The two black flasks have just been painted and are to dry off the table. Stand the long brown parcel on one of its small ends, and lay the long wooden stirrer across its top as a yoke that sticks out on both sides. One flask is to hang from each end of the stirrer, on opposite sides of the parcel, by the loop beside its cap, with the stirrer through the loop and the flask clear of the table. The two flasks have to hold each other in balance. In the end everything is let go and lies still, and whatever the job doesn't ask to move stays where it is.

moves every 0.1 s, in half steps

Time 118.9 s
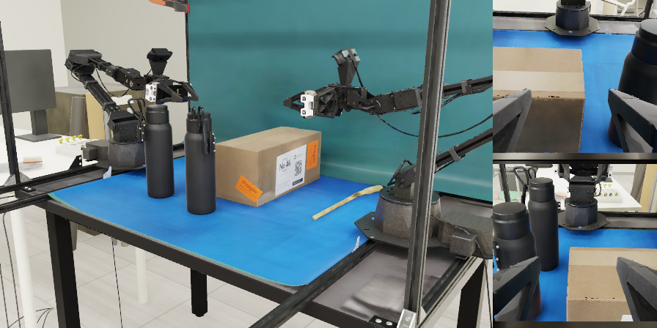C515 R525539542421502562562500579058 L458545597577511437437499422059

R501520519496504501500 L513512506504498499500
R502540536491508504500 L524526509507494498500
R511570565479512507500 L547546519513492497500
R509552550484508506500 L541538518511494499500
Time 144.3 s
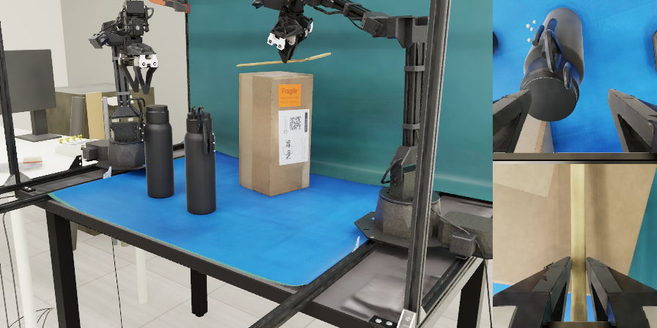C515 R524518596489585551565468569011 L427538580497600499446499584059

R472524556526530505491
R485526525516510502491
R492520506508500502491
R492508500507500504491
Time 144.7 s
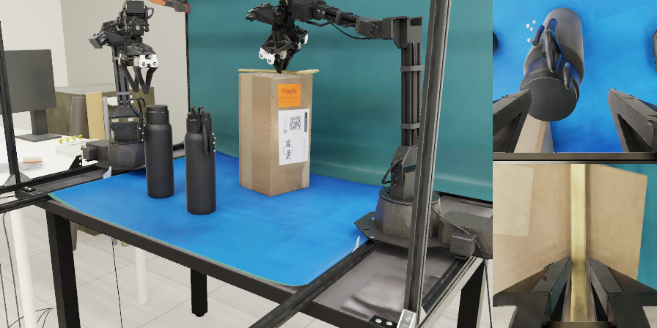C515 R522525601493582557570463561011 L427538580497600499446499584059

R495492496507500504491
R495494496
R495492496
R495492496
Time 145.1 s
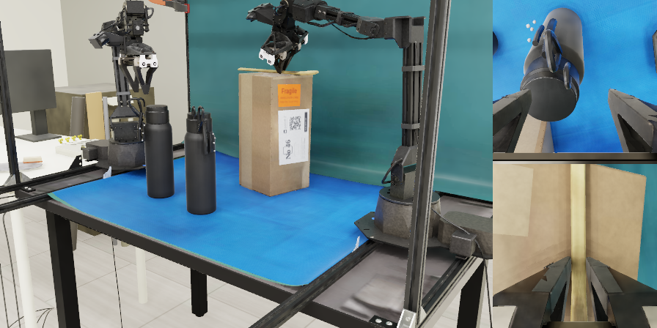C515 R522525601493581558571463560011 L427538580497600499446499584059

R494490498
R494490498
R495492496
R495492496
R498482501501500502539
R501472504501500502539
R499470504503500503530
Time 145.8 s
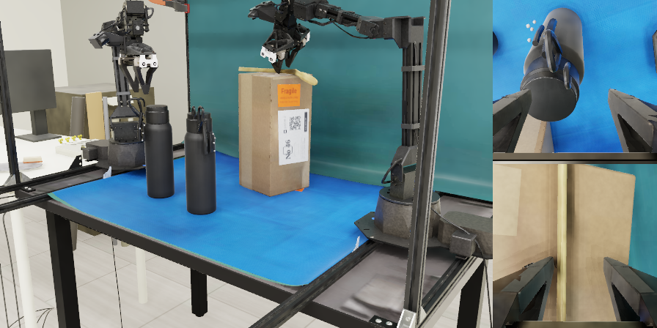C515 R523523602493581558571463560042 L427538580497600499446499584059

R492476500503498503510
R490476499
R492472500
R492468500505498504500
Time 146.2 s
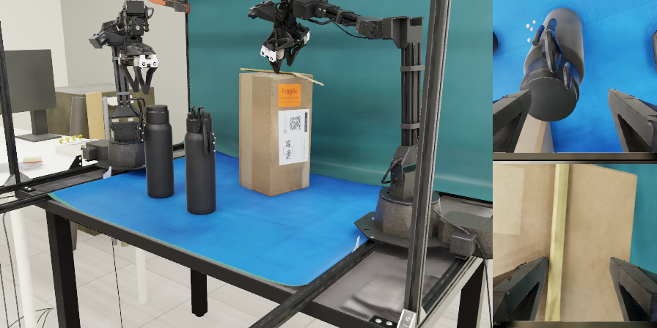C515 R523523602494582557571463560047 L427538580497600499446499584059

R492464500505498504500
R491468502505500504500
R493472502507500504500
R494474500507498504500
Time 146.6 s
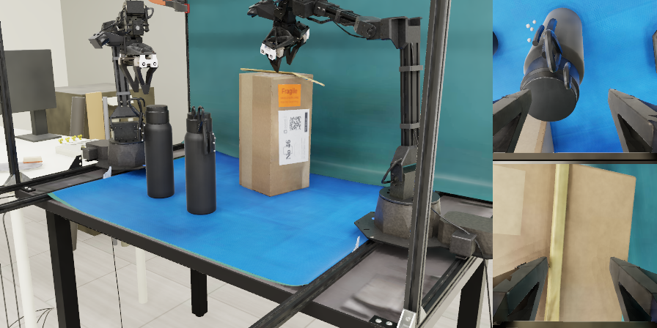C515 R523522602494582556571463561047 L427538580497600499446499584059

R492474500507498504500
R494474500507500504500
R494474500507500504500
R494478500507498504500
R494482498505498504500
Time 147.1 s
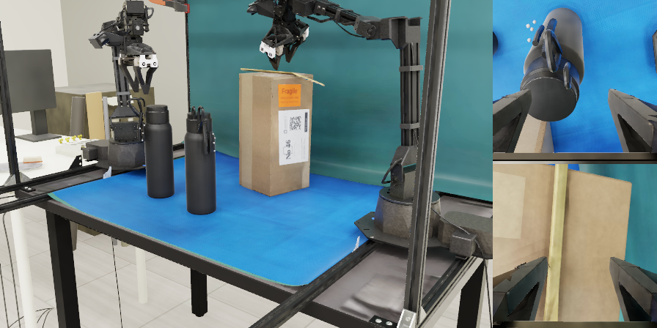C515 R522520602493581558571463560047 L427538580497600499446499584059

R497488497
R499490498
R501492498
R502492499
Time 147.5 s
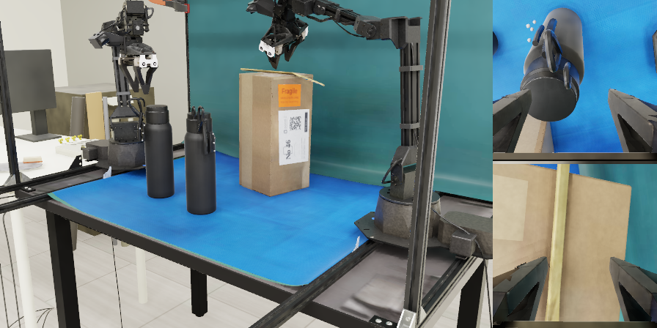C515 R522520602492581559570463561047 L427538580497600499446499584059

R501494498
R501498498
hold
hold
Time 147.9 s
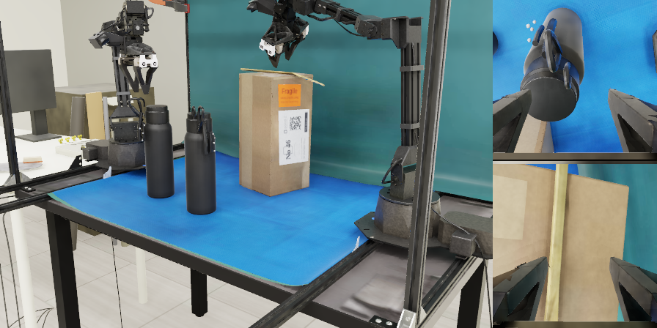C515 R522519602492580559571463560047 L427538580497600499446499584059

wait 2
R500490500500500500493
R502482501500502500493
R483484479496474491500
R468498458490446483500
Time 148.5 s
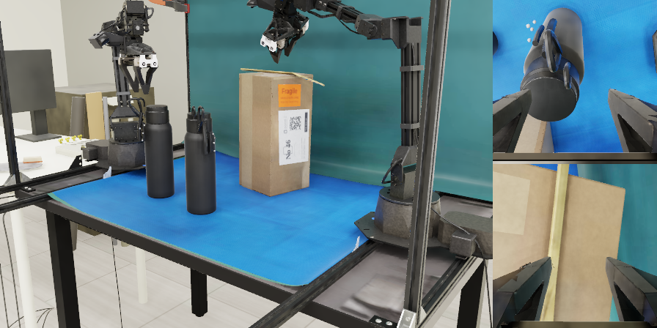C515 R521516600489581558564461567041 L427538580497600499446499584059

R450508434488426478500
R441510421490420476500
R435512411494416478500
R434520409494416476500
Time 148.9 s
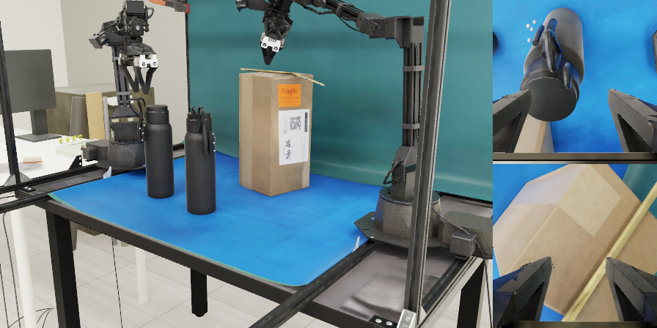C515 R513516589477585548523457587041 L427538580497600499446499584059

R432528408495416474500
R432530408495416472500
R428536409497416472500
R427540413500416471500
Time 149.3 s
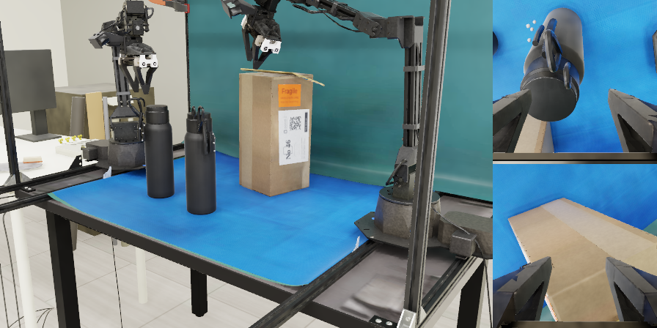C515 R501518574470589534469457585041 L427538580497600499446499584059

R423544418502416471500
R423546420502416469500
R424546423503418468500
R423548425505418466500
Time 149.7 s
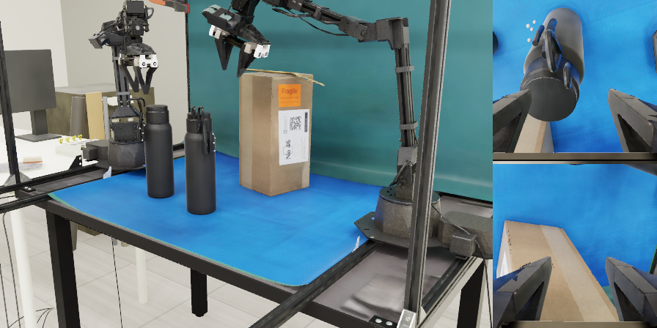C515 R486523559472593522420465548041 L427538580497600499446499584059

R426550430507418467500
R429550434508418465500
R432550439510418463500
R435552442510418463500
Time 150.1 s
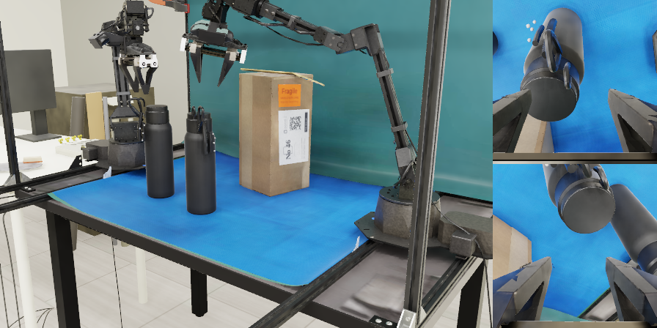C515 R473529547481597517402481498041 L427538580497600499446499584059

R445550453510428465500
R453550462509436467500
R472538480504462478500
R490524493499486487500
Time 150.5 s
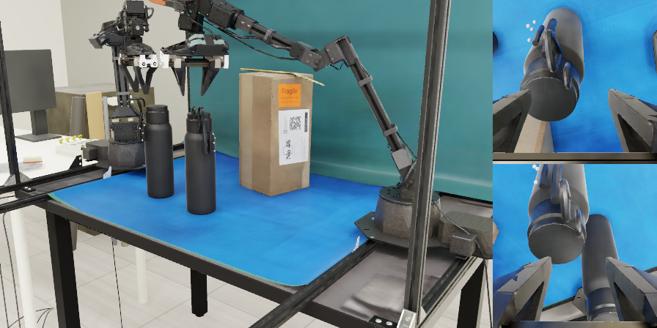C515 R465534540489598517406495465041 L427538580497600499446499584059

R499518502498498493500
R501516502498498493500
R501516504498498493500
R501516502498498493500
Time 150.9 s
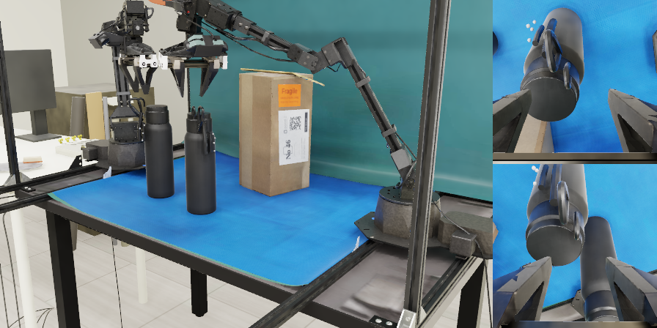C515 R464535540490598516407497464041 L427538580497600499446499584059

R501512502
R501506502
R501504502
R501502502
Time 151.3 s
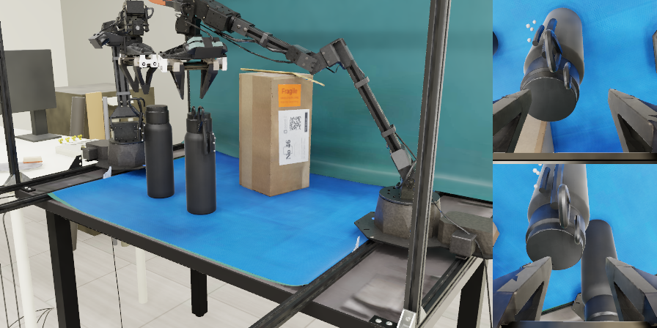C515 R464536540491598516407498464041 L427538580497600499446499584059

hold
hold
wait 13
R501514498499500502493 L502512501502494501475
R501524498499500502493 L504520501502488501475
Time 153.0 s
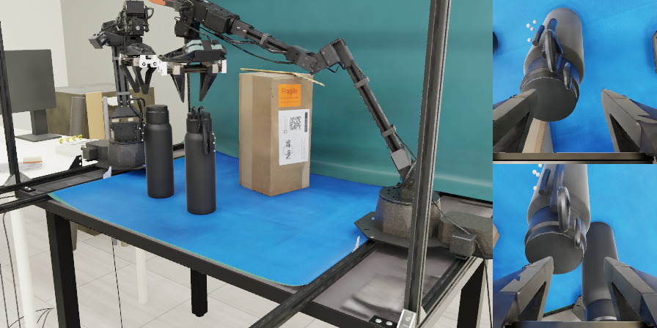C515 R464539540492598516407498464037 L427539580497600499444499583043

R501520496 L504526501502486501485
R505506495 L505526504502488501500
R506502493 L503524503502492501500
R506502493 L503522503
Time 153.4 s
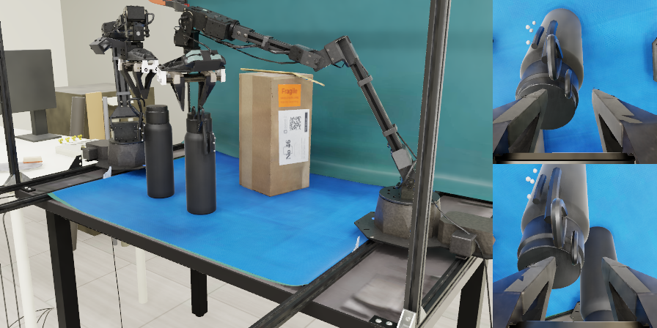C515 R464543541492598516407498464035 L427542580497600499440499580034

R505502495 L503520503
R506502493 L503522505
R505500495 L503520505
R505494495 L503514505
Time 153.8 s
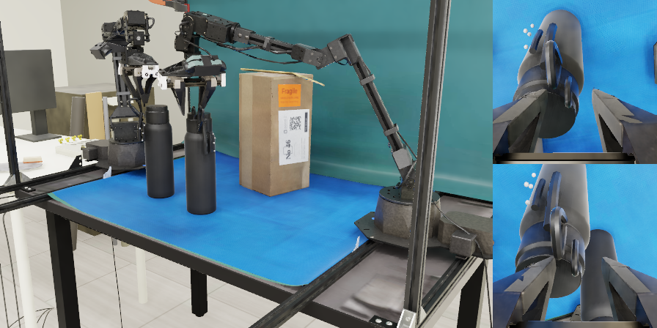C515 R464545541492598516407498463035 L428545580497600500440498580034

R506492493 L503508505
R505492495 L503504505
R505490495 L503504505
R504490495 L503502503
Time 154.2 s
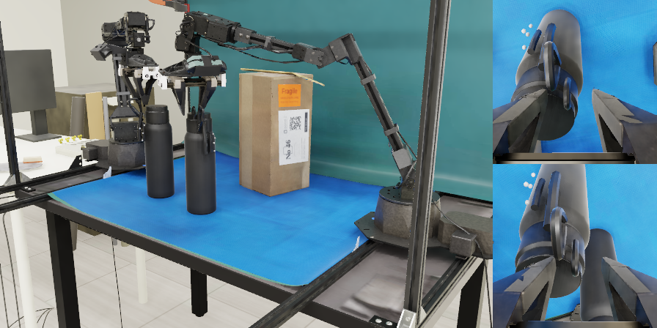C515 R464545541491598516407498463035 L428546580497600500440498580034

R504490495
R504492495
R504492495
R503494497
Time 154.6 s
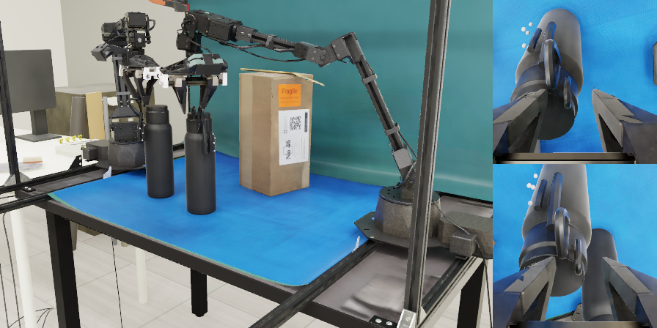C515 R465544540491598516407497464035 L428546580497600500439498579034

hold
hold
hold
hold
R500500500500500500466 L500500500500500500466
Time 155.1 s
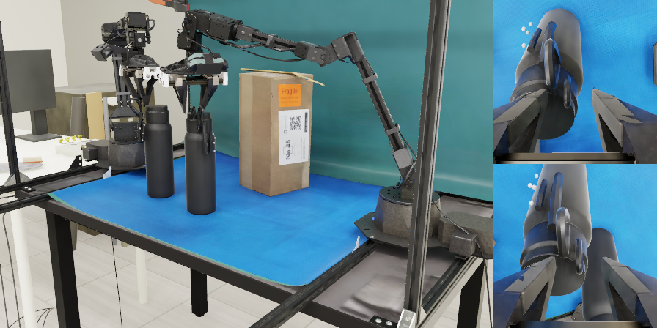C515 R465544540491598516407497464035 L428546580497600500439498579034

R498502499500500500466 L499500502502500501466
R500500500500500500480 L500500500500500500480
hold
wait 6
R500488500 L500482500
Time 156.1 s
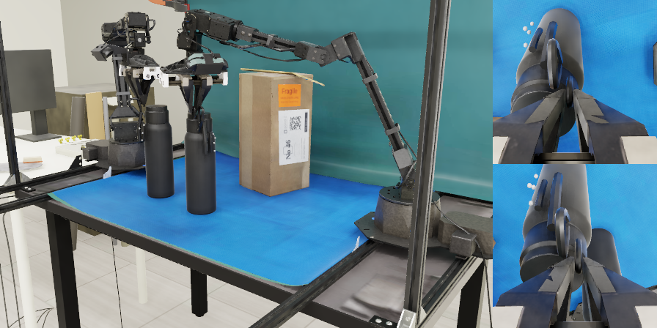C515 R465544540491598516407497464005 L428546580497600500439498579005

R500476500 L500464500
R500464500 L509456505497484497496
R497464503 L518458509493470494496
R524474505498508499496 L532468519490452491496
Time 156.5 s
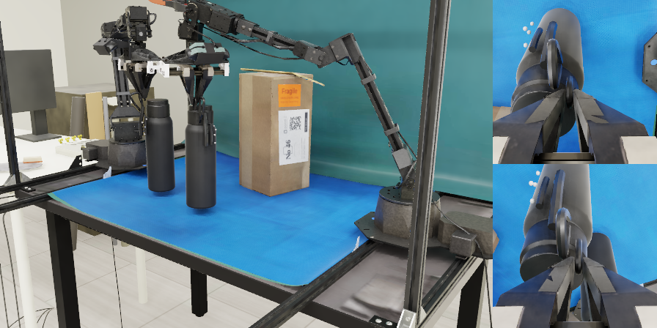C515 R466539539491599515406497465005 L429541582497600500429498571005

R552482508498514501496 L539472530487442488496
R576482509497518503496 L544476535487436486496
R589472515498522506496 L547484540489434487496
R593476518498522506496 L549490541489434489496
